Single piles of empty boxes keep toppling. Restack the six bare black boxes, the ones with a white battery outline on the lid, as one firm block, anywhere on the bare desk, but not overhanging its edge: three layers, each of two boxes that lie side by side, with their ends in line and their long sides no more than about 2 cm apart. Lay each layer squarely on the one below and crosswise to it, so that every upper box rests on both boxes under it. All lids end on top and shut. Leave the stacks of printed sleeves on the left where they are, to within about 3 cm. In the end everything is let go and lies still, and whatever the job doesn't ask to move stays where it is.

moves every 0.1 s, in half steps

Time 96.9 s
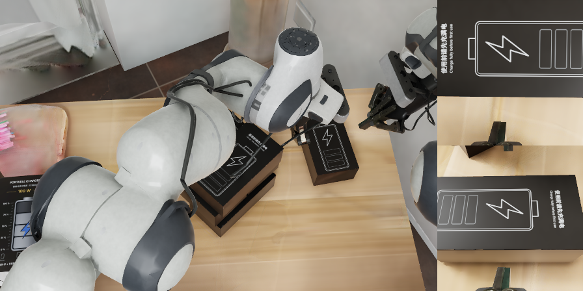C562 R584771407444582489481500598000e590653318 L546771400512599503520501402000e469661308

hold
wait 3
R495516503503500493500 L504516502500502493500
R490532507505500489500 L509532506503502486500
R485556506505500489500 L514556507504502485500
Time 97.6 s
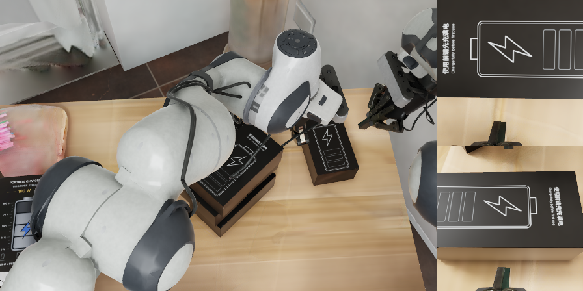C562 R583773408446583489480500598000e589654319 L546772401513599505521502402000e469662308

R480576499503502491500 L519574504502504484500
R483576492501502494500 L522572500499504488500
R488568489 L523560499498504489500
R481542489 L536532503499504491500
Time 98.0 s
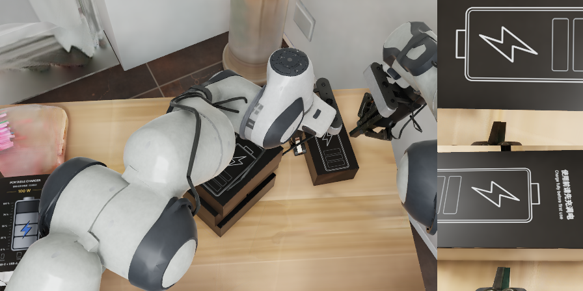C562 R581783408449585489480501598000e587657321 L546784400515599505521502402000e470666310

R472520490 L548508506500504490500
R461504492502500503500 L557492510502504489500
R454496490 L562486509502504489500
R455494487 L557488502502504489500
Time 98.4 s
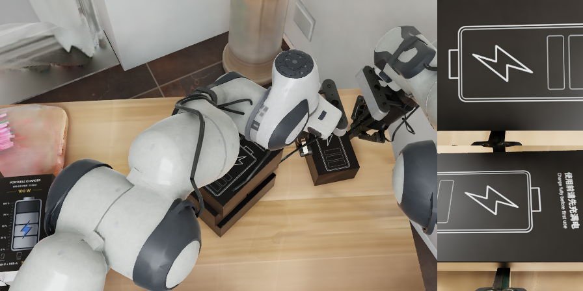C562 R578785408450586489479501598000e586658322 L550784400517598505520502402000e471668311

R455492480499502506500 L556488501502502489500
R454474471498502504500 L553472496502502489500
R453458466497502502500 L548456492501502487500
R451430460496502501500 L544430487499504488500
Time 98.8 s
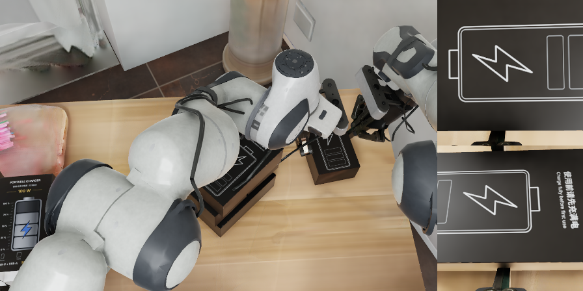C562 R578784409451587489479501598000e585657321 L550783401517598505520502402000e470668311

R453404455494502502500 L540404480498504487500
R448372451495502503500 L536372478498506487500
R445350448494504506500 L532350476497508485500
R445378448496502508500 L531380474497508485500
